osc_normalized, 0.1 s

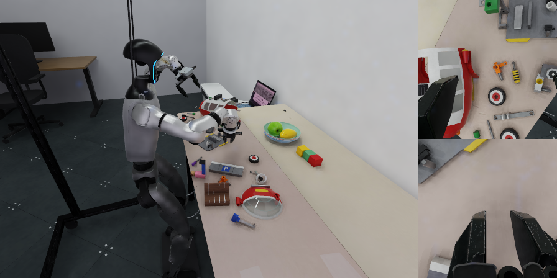R 342 -76 71, 7 33 -94, 99 -17 2, 20. L 225 177 234, 53 -30 -79, -80 -50 -34, 82. Camera 69 -845 587, 20 83 -53, 97 -23 0

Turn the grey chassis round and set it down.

[-0.007, 0.037, -0.006, -0.051, 0.005, 0.047, 0.52, 0.000, 0.000, 0.000, 0.000, 0.000, 0.000, -1.00]
